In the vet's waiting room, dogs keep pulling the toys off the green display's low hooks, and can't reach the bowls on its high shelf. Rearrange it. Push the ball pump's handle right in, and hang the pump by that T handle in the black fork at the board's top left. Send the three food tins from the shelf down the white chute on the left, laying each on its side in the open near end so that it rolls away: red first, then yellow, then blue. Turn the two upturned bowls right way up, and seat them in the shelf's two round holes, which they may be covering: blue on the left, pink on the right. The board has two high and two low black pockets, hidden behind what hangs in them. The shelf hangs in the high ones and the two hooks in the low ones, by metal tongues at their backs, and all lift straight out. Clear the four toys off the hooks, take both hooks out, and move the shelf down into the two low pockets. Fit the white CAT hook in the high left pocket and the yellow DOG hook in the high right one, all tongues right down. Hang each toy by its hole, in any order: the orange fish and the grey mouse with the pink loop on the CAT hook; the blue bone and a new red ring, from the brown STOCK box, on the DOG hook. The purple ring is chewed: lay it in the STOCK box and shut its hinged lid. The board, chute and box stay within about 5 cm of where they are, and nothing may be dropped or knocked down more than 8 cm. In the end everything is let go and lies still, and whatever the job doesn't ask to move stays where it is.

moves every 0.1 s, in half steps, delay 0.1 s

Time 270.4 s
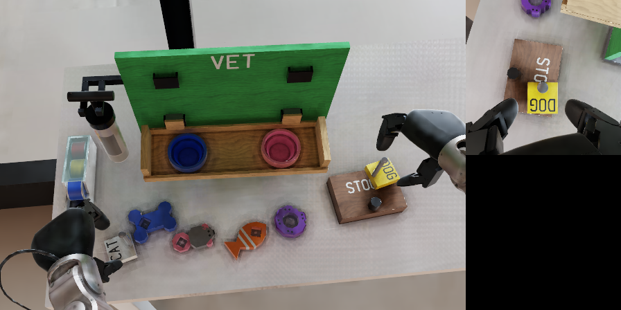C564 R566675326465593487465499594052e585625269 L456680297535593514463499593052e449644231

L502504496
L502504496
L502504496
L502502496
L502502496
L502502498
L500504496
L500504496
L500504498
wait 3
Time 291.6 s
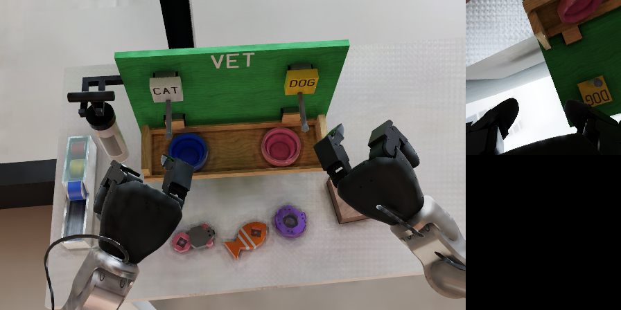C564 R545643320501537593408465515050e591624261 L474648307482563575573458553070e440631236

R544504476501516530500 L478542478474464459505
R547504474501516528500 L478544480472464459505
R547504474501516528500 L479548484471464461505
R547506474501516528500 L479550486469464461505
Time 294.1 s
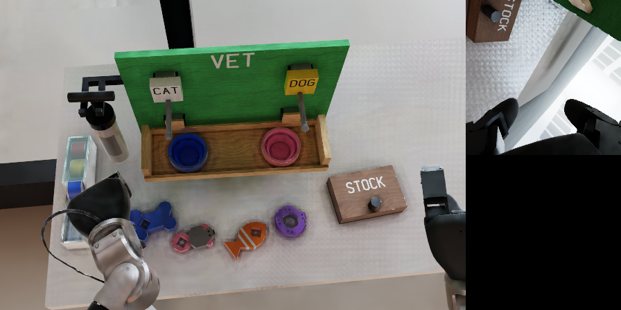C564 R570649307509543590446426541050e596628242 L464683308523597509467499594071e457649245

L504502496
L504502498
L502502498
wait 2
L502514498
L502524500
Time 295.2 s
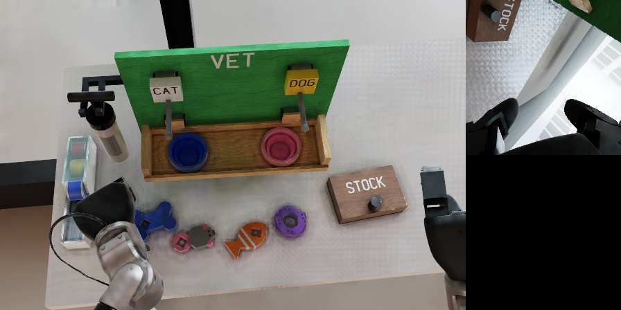C564 R570649307509543590446426541050e596628242 L465688308523597508466500594071e459650245

L502514500
L502518500
L502518500
L500514500
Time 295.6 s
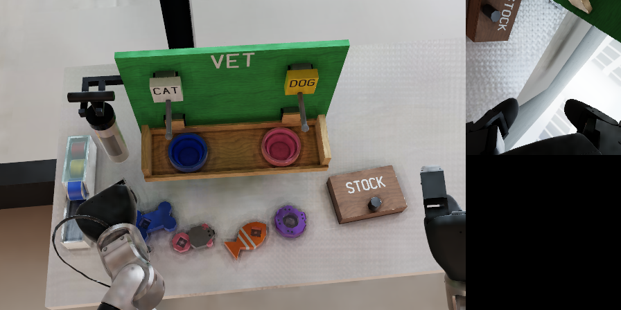C564 R570649307509543590446426541050e596628242 L465690308523597508466500594071e460651245

L500508500500500500463
L500504500500500500464
L500504500500500500470
L500504500500500500474
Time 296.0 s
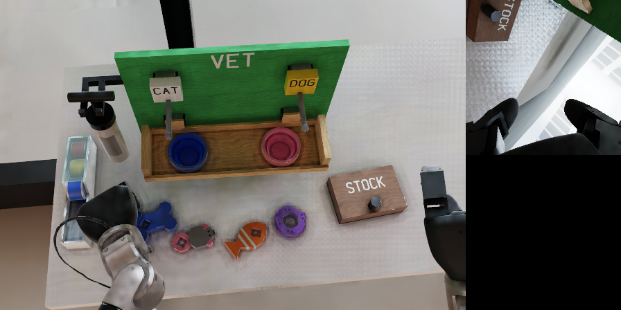C564 R570649307509543590446426541050e596628242 L465691308523597508466500594064e460651245

L500504500500500500477
L500504500500500502478
L500504500500500502479
L500504500500500502479
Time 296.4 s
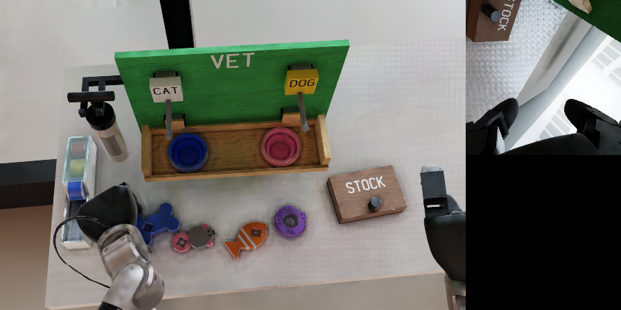C564 R570649307509543590446426541050e596628242 L465691308523597508466500594060e460651245

L500504500
L500504500
L500504500
L500504500
hold
L500504500
L500504500
L500504500
L503476494501504508490
L503450488503510512490
L510436475510522527490
L515438467517532538490
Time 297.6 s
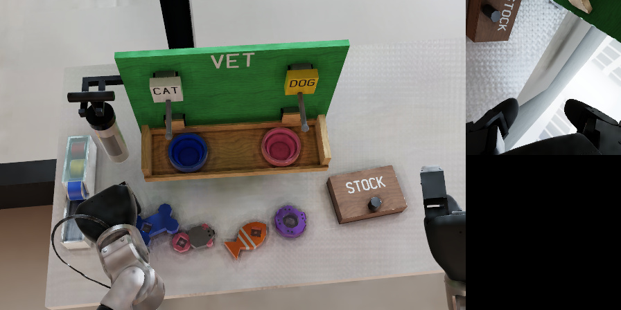C564 R570649307509543590446426541050e596628242 L465687306519598508470498595059e458650244

L523444466518538544490
L527444472520542544490
L528448478520542542490
L532450483518544540490
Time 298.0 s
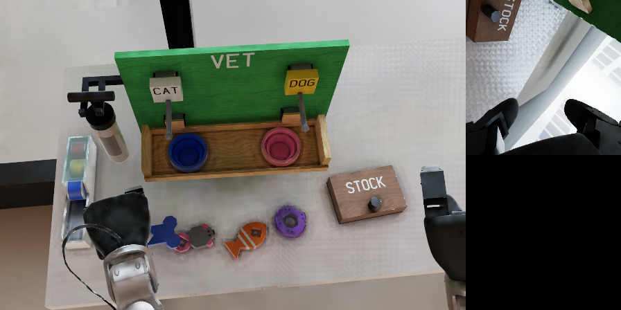C564 R570649307509543590446426541050e596628242 L468677301497599515495485599059e451645240

L535452489518544540490
L537452493521546538490
L540456498521548538490
L542458500521548536490
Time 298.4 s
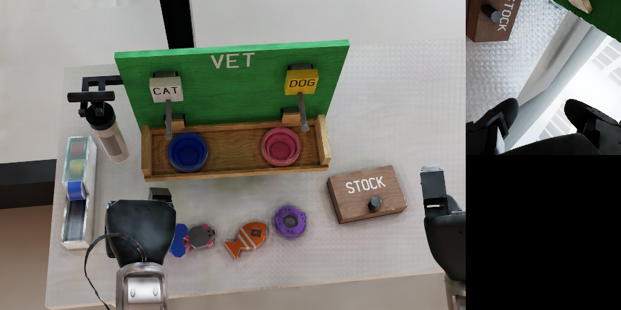C564 R570649307509543590446426541050e596628242 L473669299480594528525477594059e447641241

L546458506523548536490
L547460508523548536490
L551462513523548536490
L553464515523548536490
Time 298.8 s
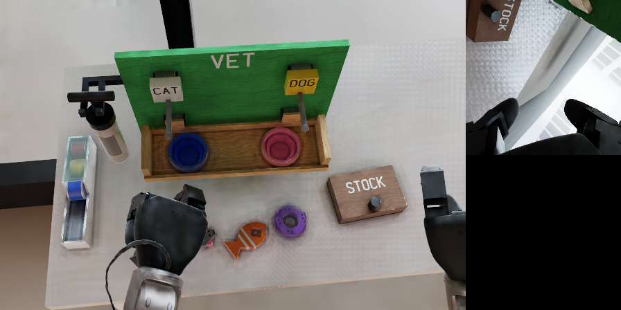C564 R570649307509543590446426541050e596628242 L481663300472584547556475579059e445637244

L556464519525548534490
L558466523527546535490
L560468526527544535490
L564468528527544535490
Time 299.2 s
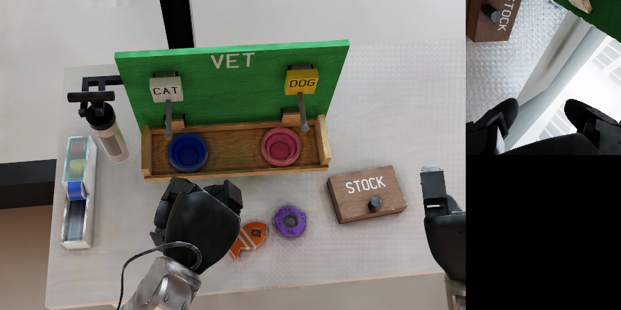C564 R570649307509543590446426541050e596628242 L491656304472570566580479556059e446634250

L570468530529542537490
L573470533531540537490
L577470535533538539490
L579470537533534539490
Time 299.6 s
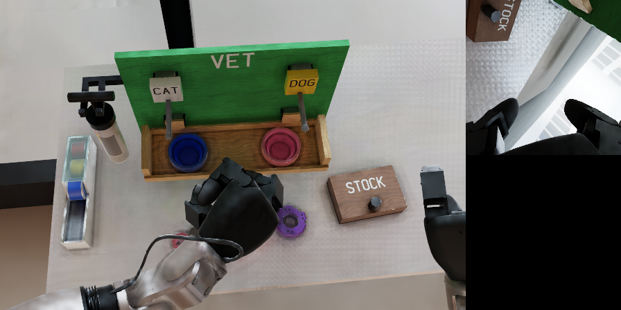C564 R570649307509543590446426541050e596628242 L504650309479552583595490530059e450632259

L585470536532528543490
L587470536534524545490
L581470534532516543490
L571474533528510541490e569454556
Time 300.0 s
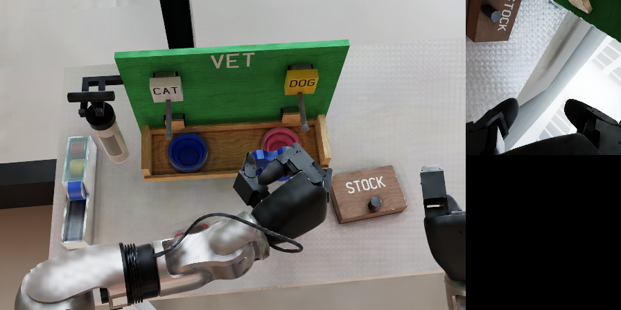C564 R570649307509543590446426541050e596628242 L521645315487530595599511510059e459629270

L540482524518502526490e545464536
L511494515507498513490
L493502509
L499496508
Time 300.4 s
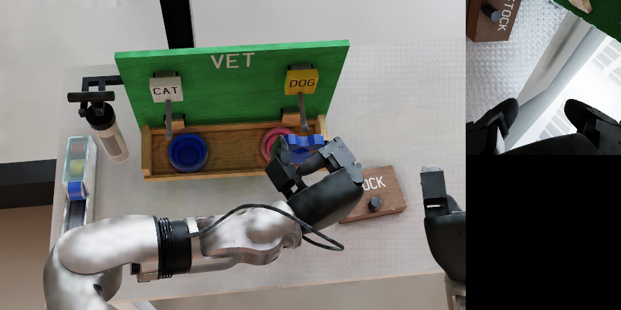C564 R570649307509543590446426541050e596628242 L528642317488518598597525507059e466624276

L499494508
L499492508
L499492506
L499492506
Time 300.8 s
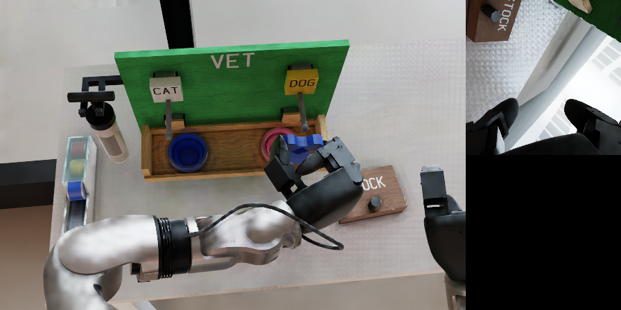C564 R570649307509543590446426541050e596628242 L528643318487518598596526508059e466624276

L499492506
L499492506
L499492506
L499492506
L502492504
L502494502
L502496500
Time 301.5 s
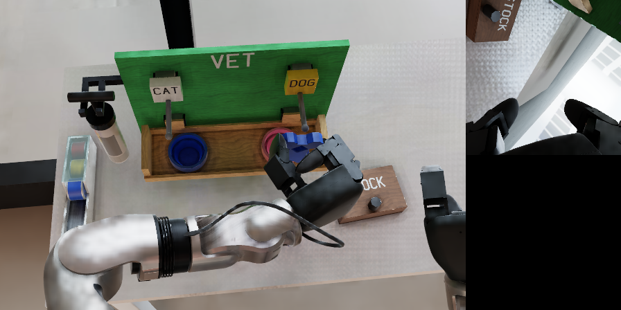C564 R570649307509543590446426541050e596628242 L528642318487518597596525508059e467624276

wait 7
L504500504
L509500509
L511502513
L507502513e515482509
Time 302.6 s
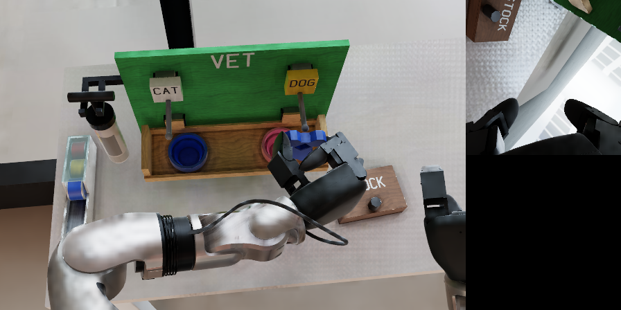C564 R570649307509543590446426541050e596628242 L529642319487518598597524508058e468624276

L503502508e509482509
L500504504
L496510500
L496506502
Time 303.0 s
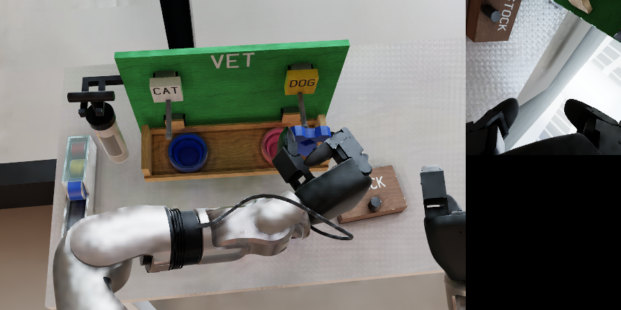C564 R570649307509543590446426541050e596628242 L530641320487517598597524508058e469622278

L498504502
L498504502
L496504502
L496504500
L498504500
L498504500
L498504502
L498504502
L498504502
L496504500
L496504500
L498504500
hold
L498502500
L498504500
L498504500
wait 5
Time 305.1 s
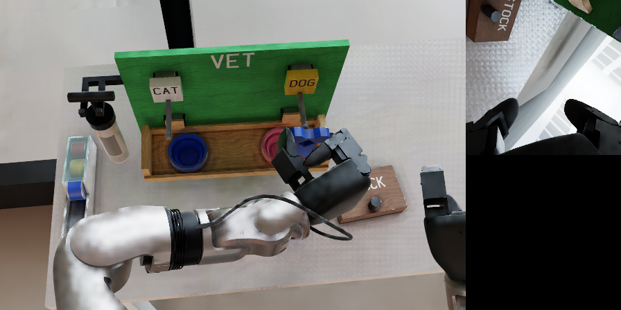C564 R570649307509543590446426541050e596628242 L530642320487518598597525508058e469622278

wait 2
L497500508
L497498514
L499498516
L499496514
L498496518e507478507
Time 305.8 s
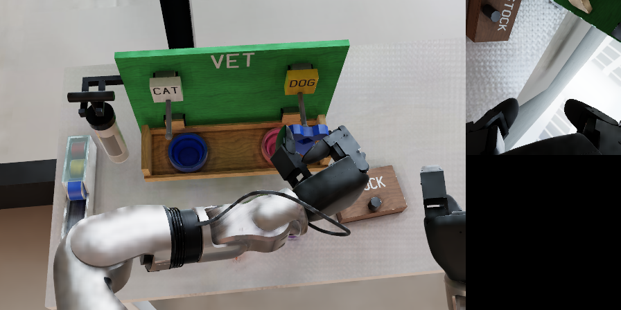C564 R570649307509543590446426541050e596628242 L530642321488518598597525507058e470622278

L500500500
L500500500500500500490
L503504494
hold
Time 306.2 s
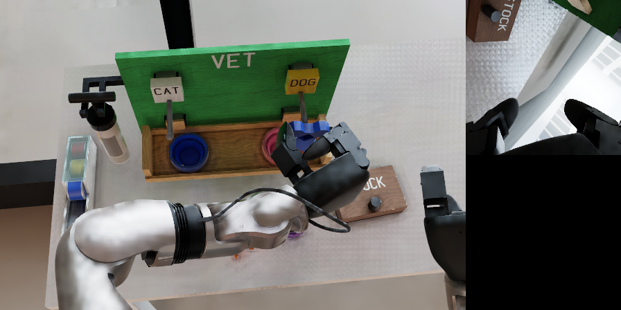C564 R570649307509543590446426541050e596628242 L530642322488518598597524508058e471620278

hold
Le494512495
L497500508
L497500514e506488505
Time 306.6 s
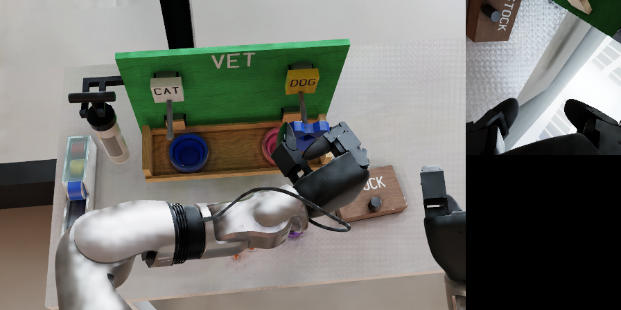C564 R570649307509543590446426541050e596628242 L530642322488519597597523508058e471620278

L498500518e509480507
L497500516
L499502514
L497500516
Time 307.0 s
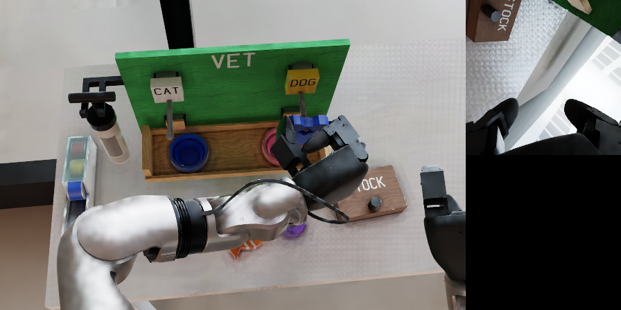C564 R570649307509543590446426541050e596628242 L530642324488518598597524507058e471619279

L498500518500498502490
L499500516
L498498518
L500494518
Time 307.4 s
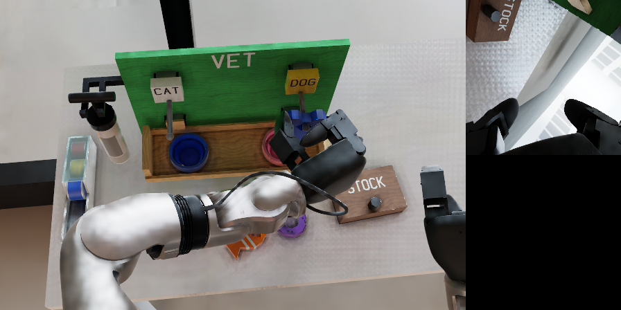C564 R570649307509543590446426541050e596628242 L530642327487518597597525508058e472619279

L500494520
L498494518e510488505
L498492518e510488505
L499494516500498500490
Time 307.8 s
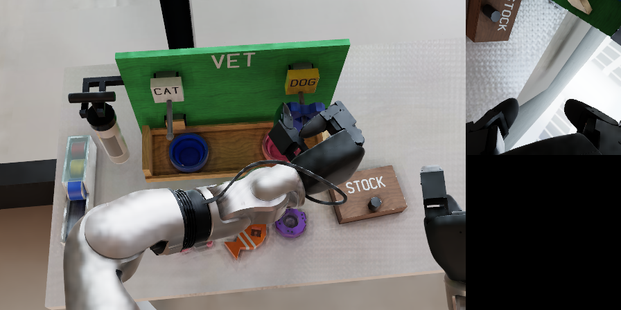C564 R570649307509543590446426541050e596628242 L530642330487518597597525508058e473618279

L498498518
L501496516
L499498516
L499502516
